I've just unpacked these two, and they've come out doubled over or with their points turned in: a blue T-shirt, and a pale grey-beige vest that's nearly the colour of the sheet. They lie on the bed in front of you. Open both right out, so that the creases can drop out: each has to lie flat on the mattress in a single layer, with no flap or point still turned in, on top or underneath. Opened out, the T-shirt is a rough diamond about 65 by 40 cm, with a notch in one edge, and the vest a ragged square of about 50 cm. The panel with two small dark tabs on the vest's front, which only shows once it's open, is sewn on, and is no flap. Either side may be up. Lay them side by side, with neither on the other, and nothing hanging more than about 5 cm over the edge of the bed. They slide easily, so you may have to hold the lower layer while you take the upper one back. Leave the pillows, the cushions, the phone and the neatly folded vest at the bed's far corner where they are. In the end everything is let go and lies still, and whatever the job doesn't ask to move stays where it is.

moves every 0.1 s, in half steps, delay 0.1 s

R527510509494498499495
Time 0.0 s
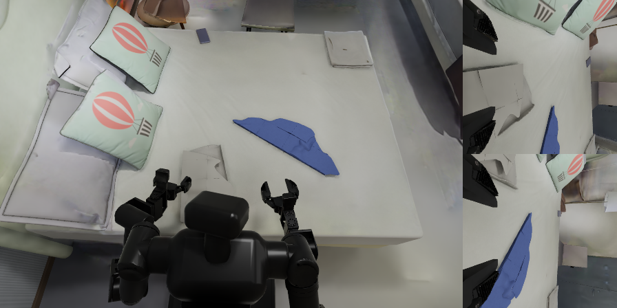C562 R550777371487528595599498514082e563752224 L442776374517557580598499480082e412766257

R554520518486498497495
R574522525484498493500e570512544
R547510518492500495500e565500528
R551512518491500494495
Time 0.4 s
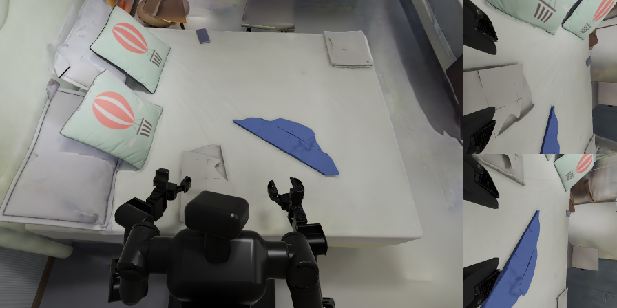C562 R557780373485536592599500517079e570754229 L442776374517557580598499480082e412766257

R554522518486498497500
R575522526485498495500
R547512518492498498500
R549512519491500496495
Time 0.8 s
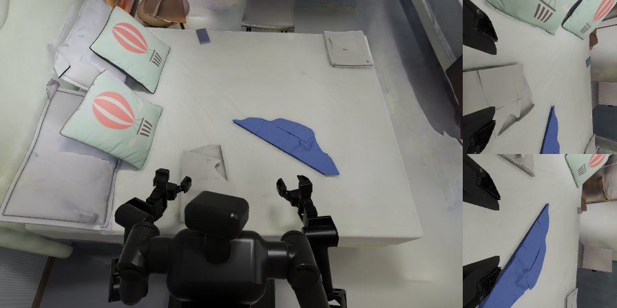C562 R569785377485545588598498518074e580755237 L442776374517557580598499480082e412766257

R555520520486498497495
R575520526485498495500
R548512517491500496500
R548514517491500496495
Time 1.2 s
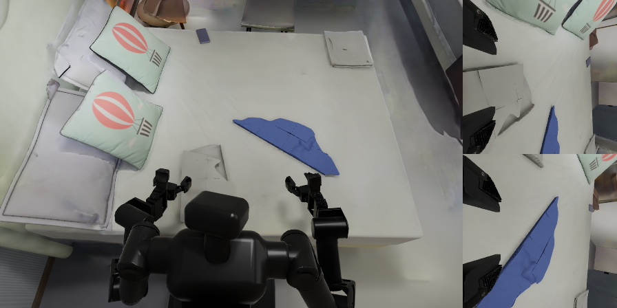C562 R579789380484553584598498520069e587755245 L442776374517557580598499480082e412766257

R555520520486498497495
R574522525485498495500
R547512518492500498500
R547516515490500499495
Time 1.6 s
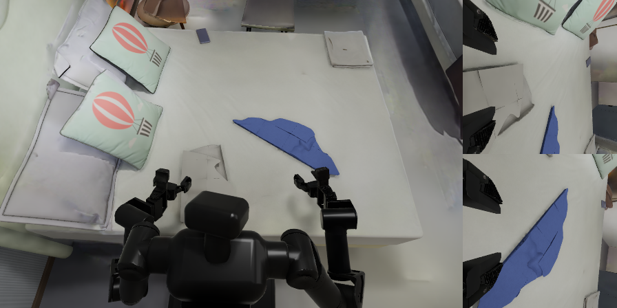C562 R590792384484560579598497522065e595753253 L442776374517557580598499480082e412766257

R554522518486498497495
R571524524485498495500
R543516516489498497500
R544518515489500497495
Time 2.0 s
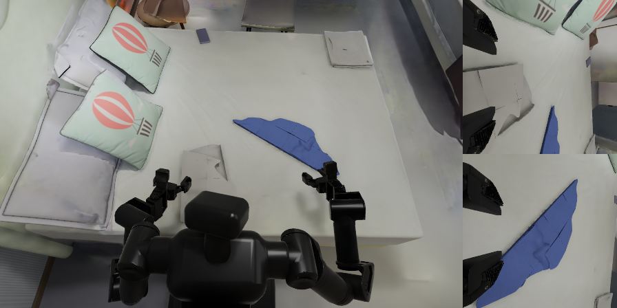C562 R600796387484567573597497524060e601750261 L442776374517557580598499480082e412766257

R552522520486498497500
R570526522483498496500
R544516515489500497500
R544518515489500497495
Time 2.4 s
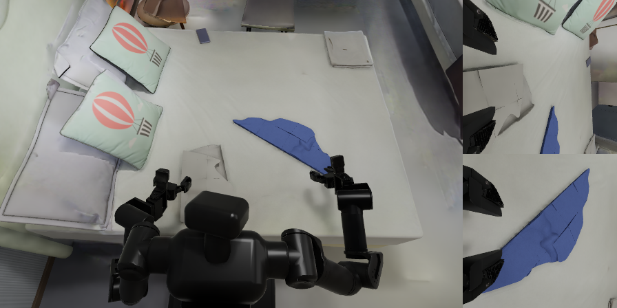C562 R610800391484573566597498525056e608745269 L442776374517557580598499480082e412766257

R554524518486496497495
R573524523485498495500
R544516515490500499500
R543518516489500497495
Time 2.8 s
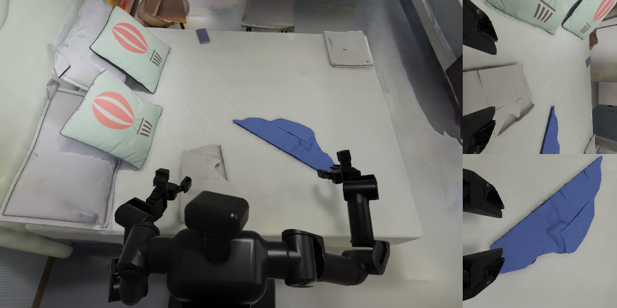C562 R621804394485579559596498527052e611739279 L442776374517557580598499480082e412766257

R554522518486498497495
R566520523485498495500
R544514515489500497500
R536512513492500498495
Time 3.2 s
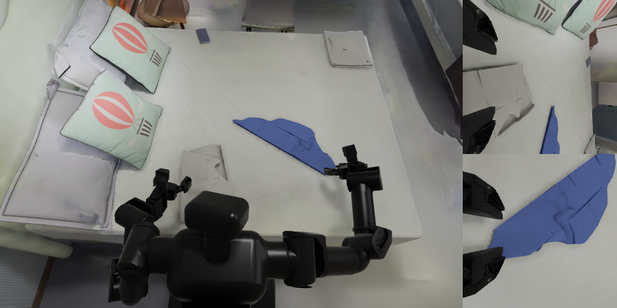C562 R630808397485584552596499529047e612735289 L442776374517557580598499480082e412766257

R535512511492498498495
R533512512493500500500
R523510511494500499500
R520508509
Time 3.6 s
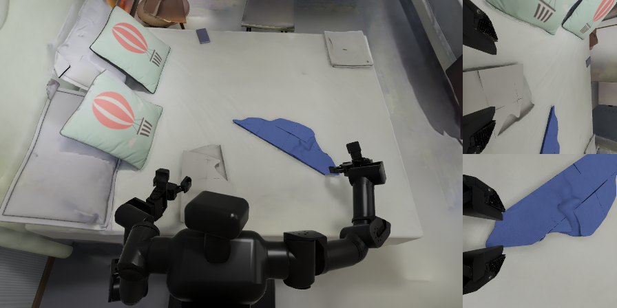C562 R637810399486587547596500530043e611733297 L442776374517557580598499480082e412766257

R516506507497498499500
R514506503496500500500
R515506505496500500500
R513506506
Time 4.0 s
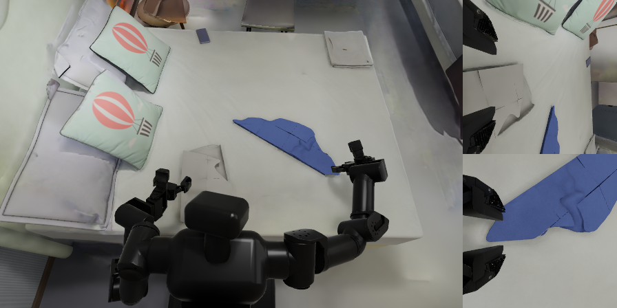C562 R640811400486588545595500530043e610732302 L442776374517557580598499480082e412766257

R513506506496500498500
R508504502
hold
hold
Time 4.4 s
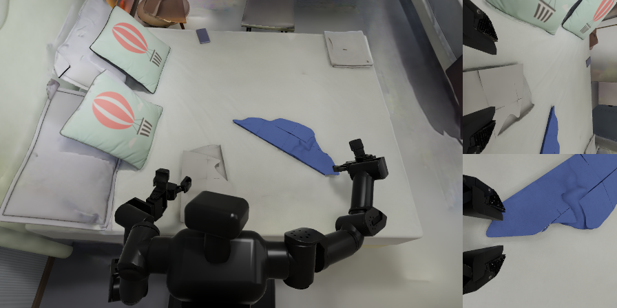C562 R642812401487589543595500530043e608731306 L442776374517557580598499480082e412766257

hold
R503518508
R505532516
R504536514
R506528510
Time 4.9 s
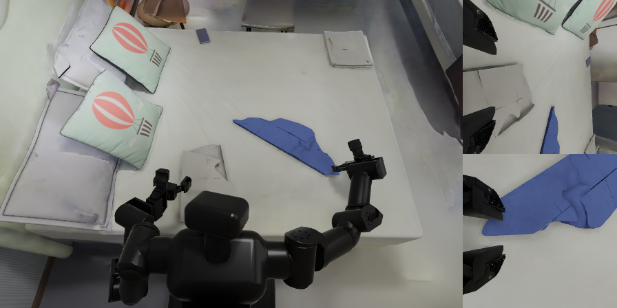C562 R643816403486589543595500531043e605731310 L442776374517557580598499480082e412766257

R505522509
R503514505
R504510502
R503512501
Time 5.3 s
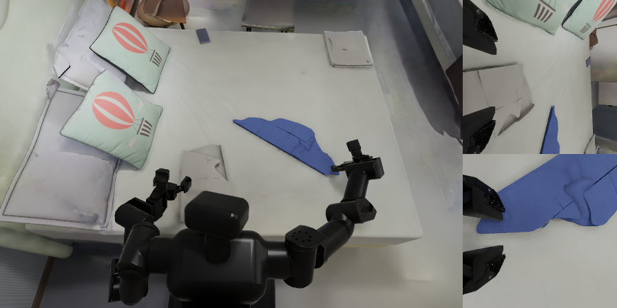C562 R643820405487589543595500531043e601730317 L442776374517557580598499480082e412766257

R500516500
R500516500
R503514501
R503508501
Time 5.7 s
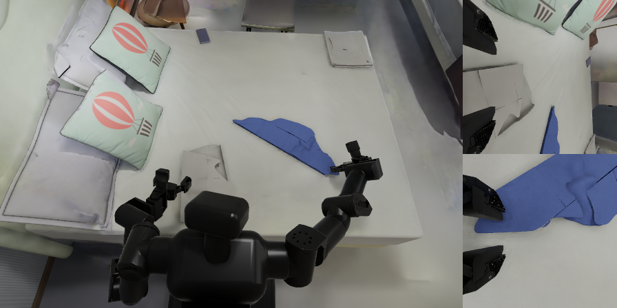C562 R643823405487589543595499531043e598729322 L442776374517557580598499480082e412766257

R502504499499500503460
R501502502499500503460
R501502502498500501466
R501500502498500501486
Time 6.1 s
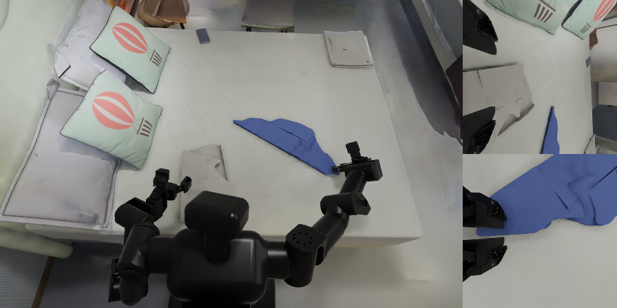C562 R644823405487589543595499530012e597728323 L442776374517557580598499480082e412766257

R499500503498498501492
R501500502499498503492
R501500502499500503492
hold
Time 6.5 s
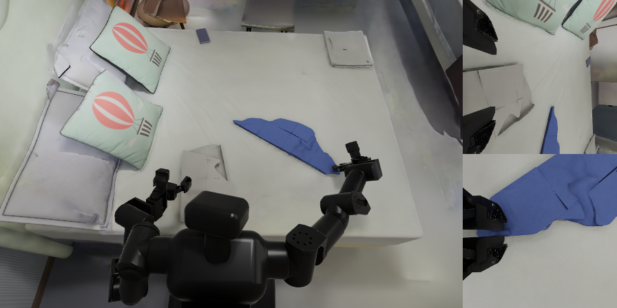C562 R643823405487589543595499530009e597728323 L442776374517557580598499480082e412766257

hold
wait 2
R498502485496502505492 L525512494496498500495
R497500483498506501492 L525512494496498500495
R500498488502506496492e453442569 L522502498e489496502
